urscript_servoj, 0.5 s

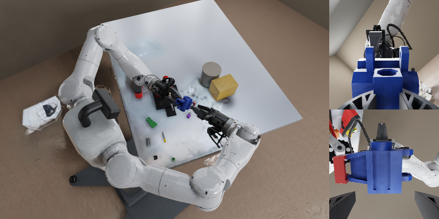R joints 18 -36 -38 -74 -78 -25 -83, 428 -121 338, -20 97 -16, -74 -4 67, 65. L joints -27 -56 69 -108 -16 -51 53, 394 -27 299, 19 -97 16, -64 -25 -72, 25. Camera -6 -449 1199, 30 41 -86, 81 -59 0
servoj([0.3196, -0.6355, -0.6623, -1.2925, -1.3674, -0.4300, -1.4566]) # right
rq_move(70) # right
servoj([-0.4635, -0.9821, 1.1957, -1.8904, -0.2777, -0.8962, 0.9270]) # left
rq_move(184) # left

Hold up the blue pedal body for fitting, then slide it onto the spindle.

servoj([0.3192, -0.6341, -0.6588, -1.2815, -1.3740, -0.4358, -1.4673]) # right
rq_move(66) # right
rq_move(255) # left
